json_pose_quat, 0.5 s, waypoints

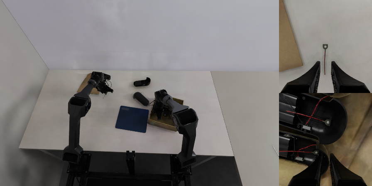R 322 -172 49, -2 -1 -100, -100 -4 2, 12. L 485 221 41, 9 -3 -100, -34 -94 0, 19. Camera -166 -36 1053, 54 -1 -84, 2 -100 2
{"right": {"position": [0.322, -0.172, 0.049], "rotation": [0.010, 0.722, -0.692, -0.002], "gripper": 0.012}, "left": {"position": [0.485, 0.221, 0.041], "rotation": [0.009, 0.984, -0.171, 0.048], "gripper": 0.019}}

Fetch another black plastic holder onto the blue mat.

{"right": {"position": [0.337, -0.169, 0.093], "rotation": [-0.006, 0.756, -0.654, 0.013], "gripper": 0.017}, "left": {"position": [0.485, 0.221, 0.042], "rotation": [0.010, 0.985, -0.167, 0.048]}}
